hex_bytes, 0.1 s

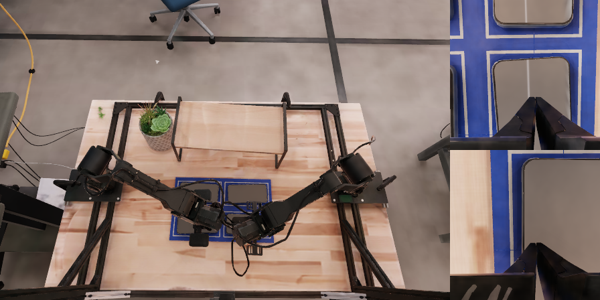R 89 1003 144, -25 97 1, 3 0 100, 0. L -56 985 173, 25 97 -2, -4 -1 -100, 0. Camera 1028, 1 91 42, 100 -1 0

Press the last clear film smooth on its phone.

7A98067C180681D802FFF86E8278287FF7F67FFFFF
